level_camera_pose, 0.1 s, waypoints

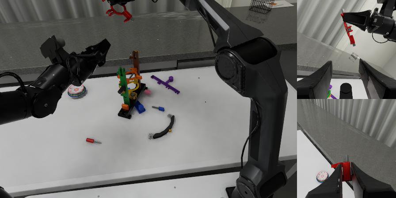R -117 191 634, -76 39 52, 52 -11 84, 11. L -143 275 490, 43 -11 90, 72 -55 -41, 45. Camera 582, -3 70 72, 100 4 0
R471548409424539552552489584011 L464569372543489590572445459045

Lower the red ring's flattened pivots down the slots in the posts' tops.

R464539401419526552550486585000 L464561380542481589568442455046
